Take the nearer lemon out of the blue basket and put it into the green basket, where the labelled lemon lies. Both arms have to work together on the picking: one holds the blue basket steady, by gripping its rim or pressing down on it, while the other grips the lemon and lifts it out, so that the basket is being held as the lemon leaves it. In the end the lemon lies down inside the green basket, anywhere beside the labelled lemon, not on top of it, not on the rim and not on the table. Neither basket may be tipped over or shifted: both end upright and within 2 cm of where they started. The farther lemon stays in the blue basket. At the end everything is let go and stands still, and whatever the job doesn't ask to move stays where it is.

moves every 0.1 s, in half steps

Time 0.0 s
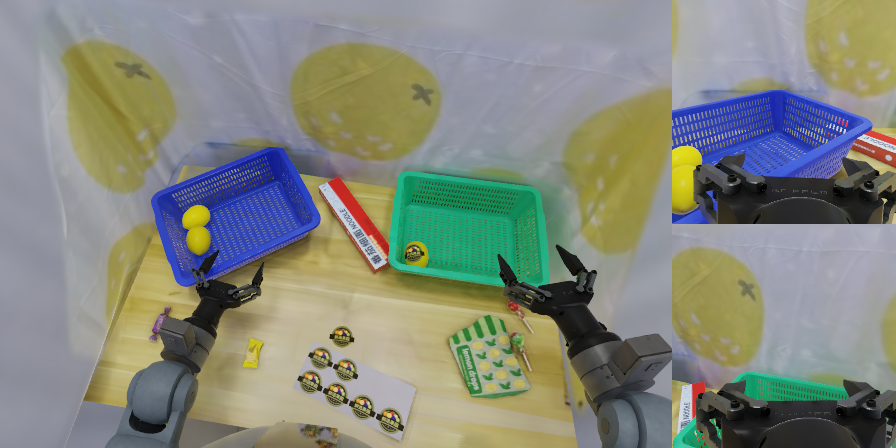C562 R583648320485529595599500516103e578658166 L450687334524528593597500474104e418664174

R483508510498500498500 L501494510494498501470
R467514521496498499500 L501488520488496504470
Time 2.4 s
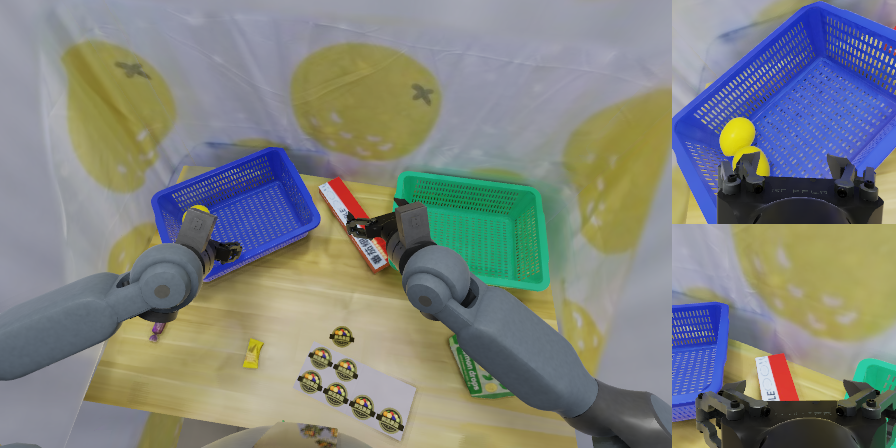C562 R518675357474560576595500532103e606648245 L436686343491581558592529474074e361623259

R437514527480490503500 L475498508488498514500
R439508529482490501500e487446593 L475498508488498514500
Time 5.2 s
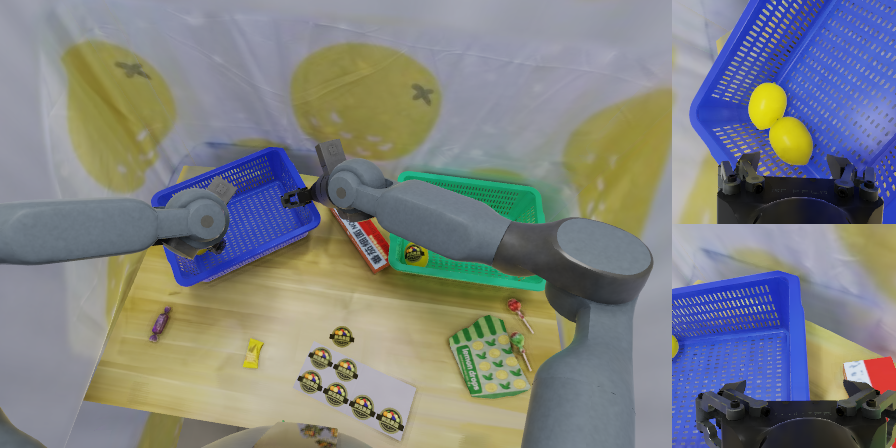C562 R479694374460580544587519545099e582612292 L420694346465588533581546463074e378579288

R503496504498500500460 L482546517507504503495
R503496506500500500460 L479552507505502503500e516504516
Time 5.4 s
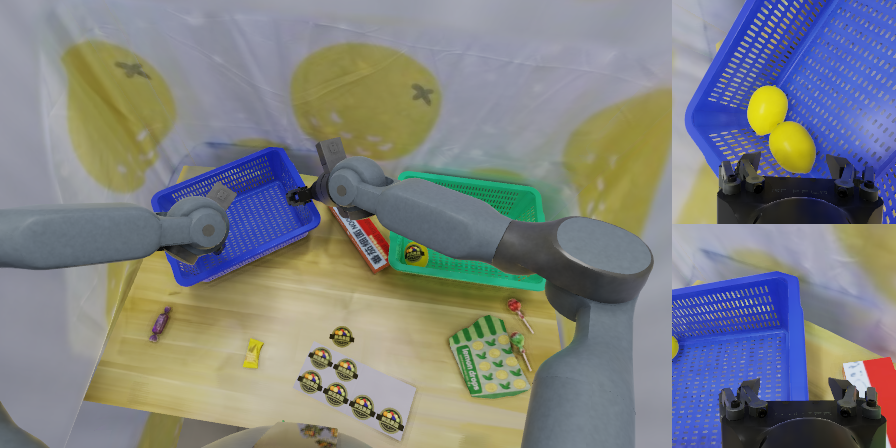C562 R480693375460581543587520545069e582611292 L418699348464587535580548463071e379581289

R500498502500500500460e495464509 L483538510e523490517
R500498502500500500460e495458509 L486528514
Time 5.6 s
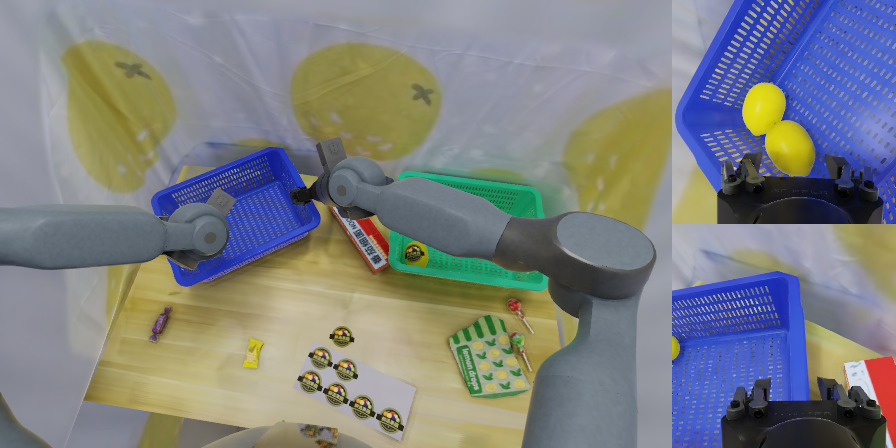C562 R479693375459580543587520544043e581608293 L417703349464586536580548463069e380580291

R505498503502498500460 L486524514
R502500502500500500464 L491524507
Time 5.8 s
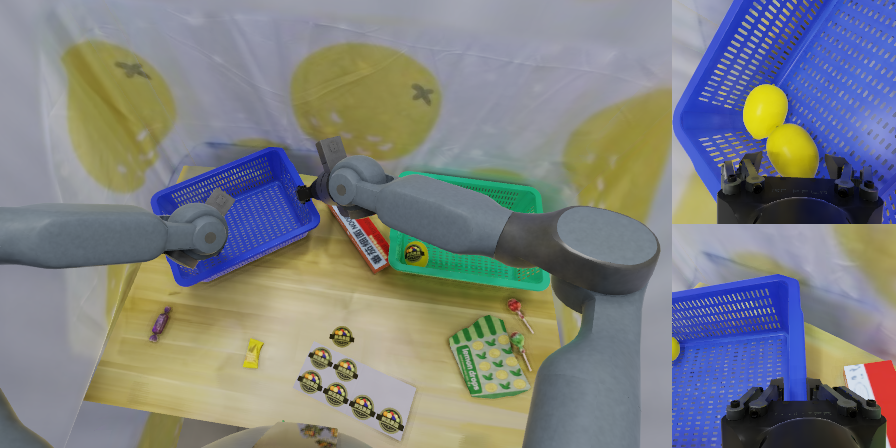C562 R480693375459580544587520545019e581606294 L416705350464586536580548464069e381581292

R504502499498500500477e497478505 L493520505e525482517
R500502498500500500484e493470507 L493516507e531474518
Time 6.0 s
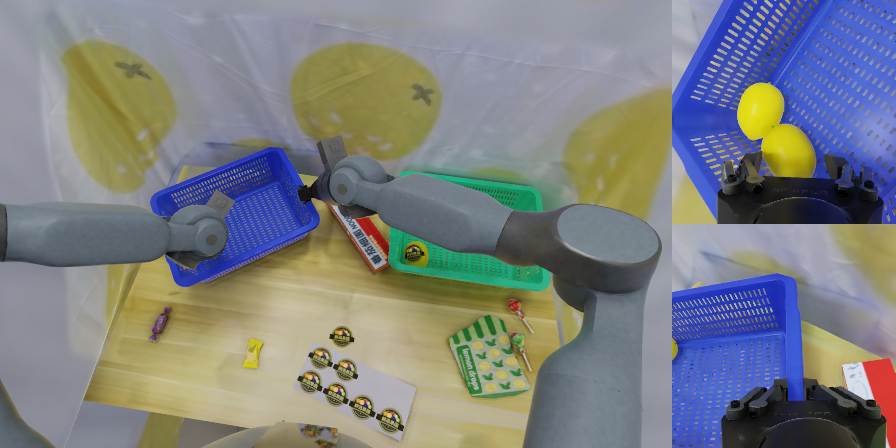C562 R480693375459580543587520545016e581605294 L415707350464586536580548463069e383580293

R500500500500500500484 L491508509
R500500498500500500484 L493510507
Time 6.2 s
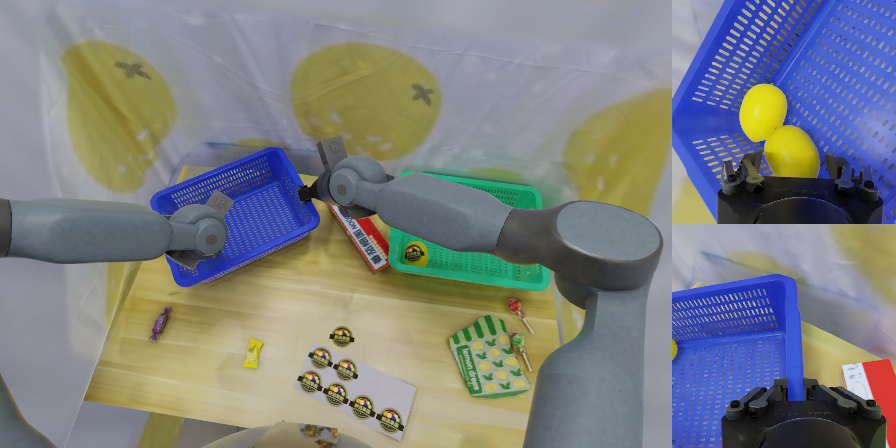C562 R480693375459580544587520545016e581604294 L415708351464586536580548464069e385578294

L495514507
Re493472505 L497512505e524486513
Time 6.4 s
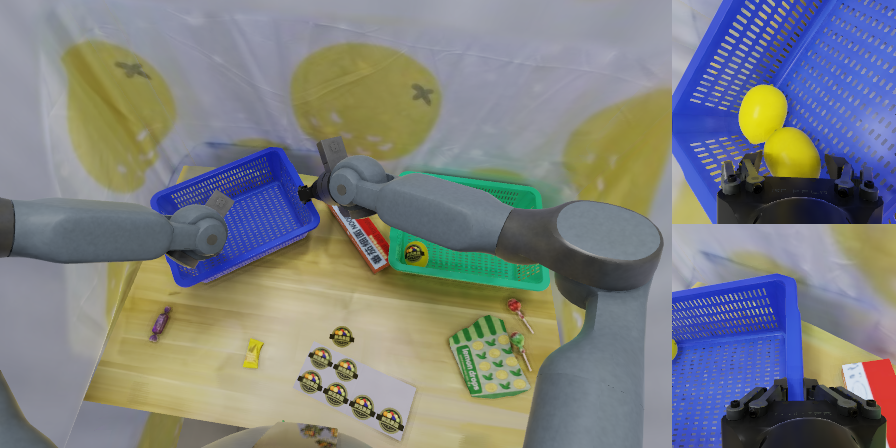C562 R480693375459580544587520545016e580603294 L414709351464586536580548464069e386578295

Re493474505 L496506503e522482511
L499498504
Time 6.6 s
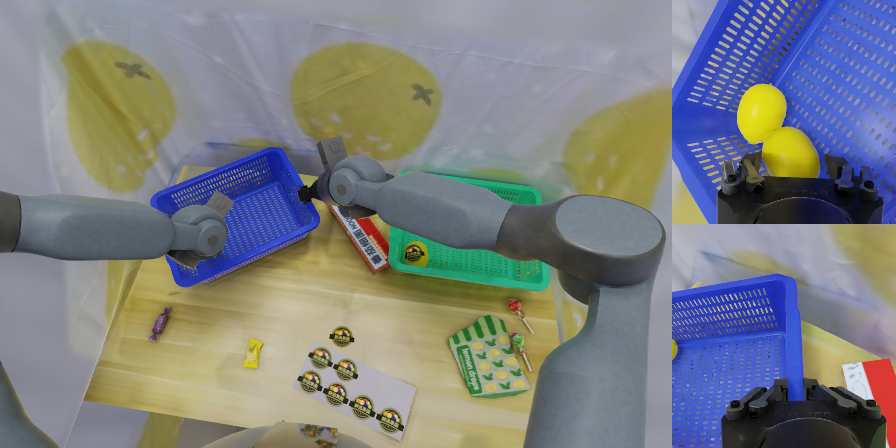C562 R480693375459580544587520545016e580601295 L414710352464586536579548463069e388577296

hold
hold
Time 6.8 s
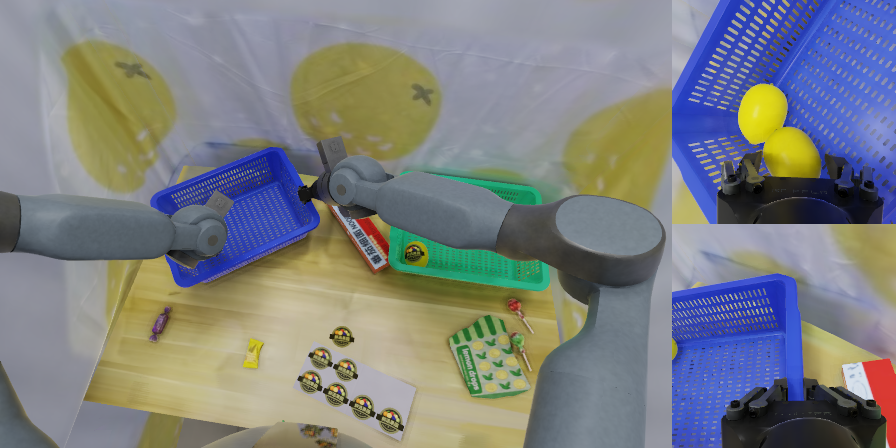C562 R480693375459580544587520545016e580601295 L414710352464586536579549464069e388577296

hold
L500500500500500500460
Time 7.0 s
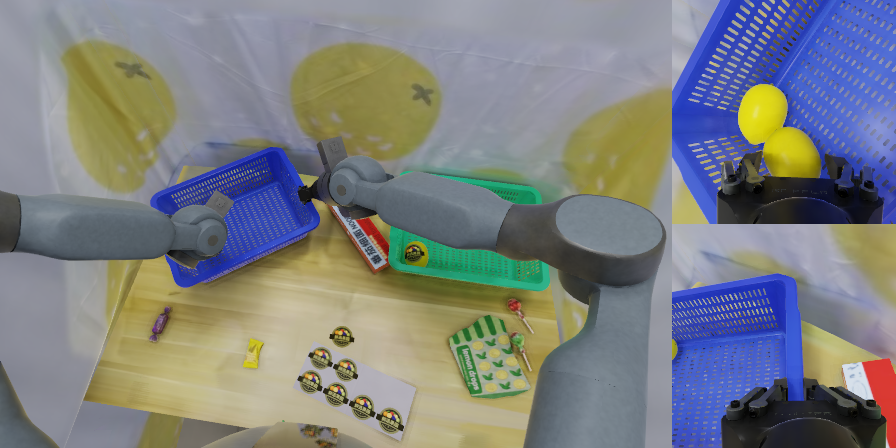C562 R480693375459580544587520545016e580601295 L414709352464586536579549464064e388577296

L500500500500500500460
L502502498498500500460
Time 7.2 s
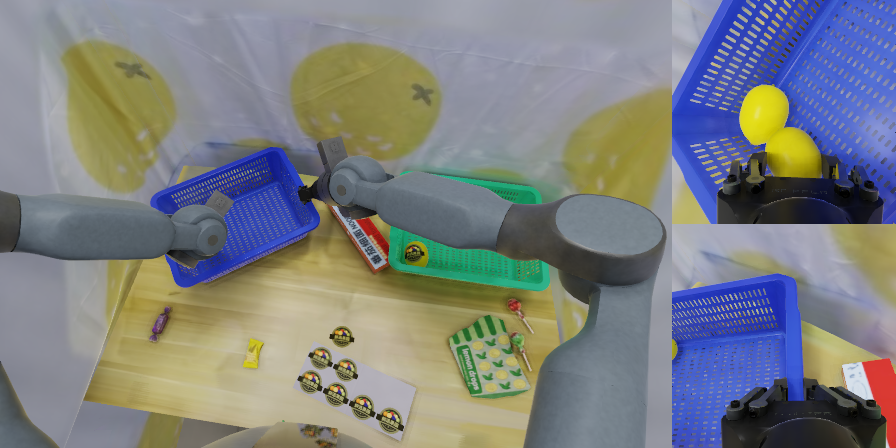C562 R480693375459580544587520545016e580600295 L414709352464586536579549464056e388577296

L502502498498500500460
L502502498500500500460
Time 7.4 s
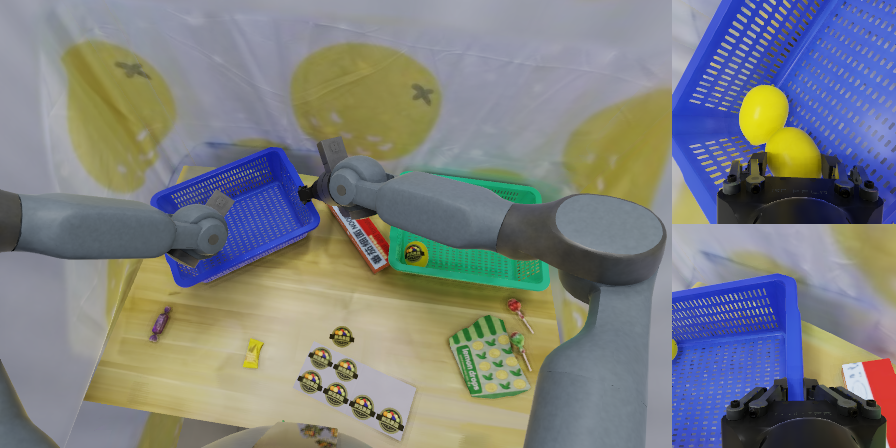C562 R480693375459580544587520545016e580600295 L414709352464586536579549464056e388577296

L502502498500500498460
hold
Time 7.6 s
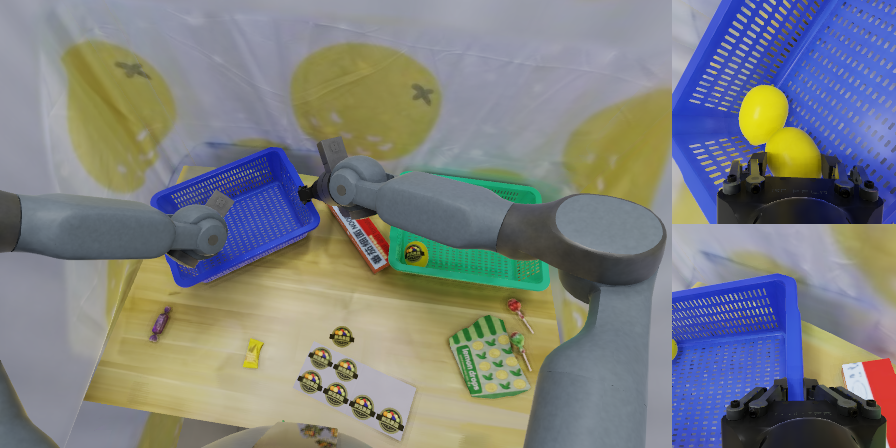C562 R480693375459580544587520545016e580600295 L414709352464586536579549464056e388577296

hold
L507482491
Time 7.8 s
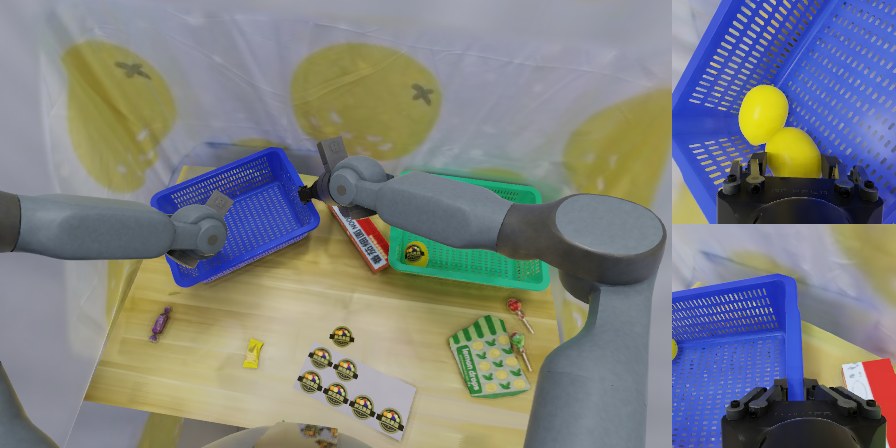C562 R480693375459580544587520545016e580600295 L414709351464586536580548464056e388576296

L514466484
L516428496500506502490
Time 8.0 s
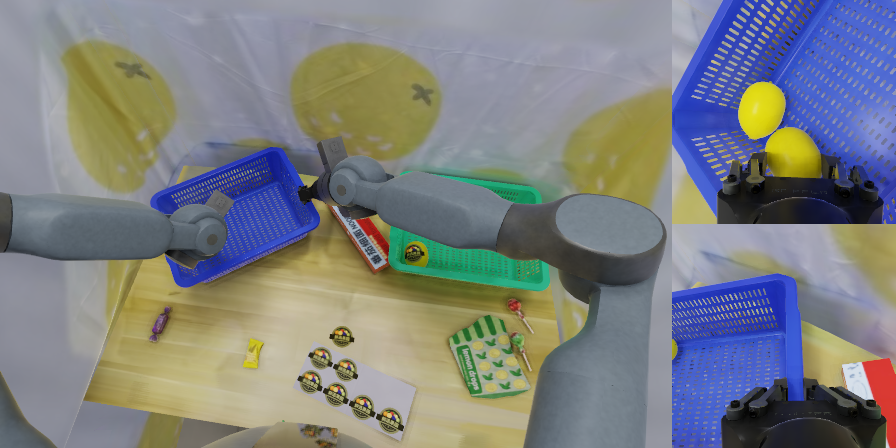C562 R480693375459580544587520545016e580600295 L416705349464587535579548462056e387573294

L511400508502510502490e495426466
L500386530504512499490e492416455
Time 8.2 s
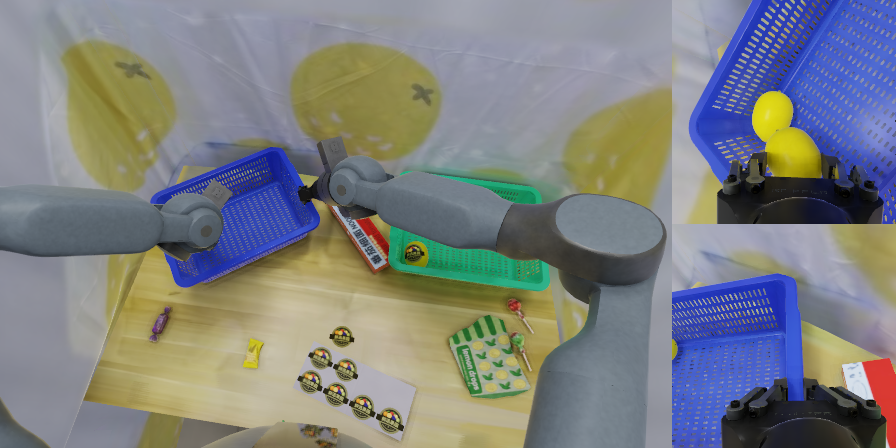C562 R480693375459580544587520545016e580600295 L417695350466587536578548459056e386566290

L490390540502516500490
L484402545504514501490
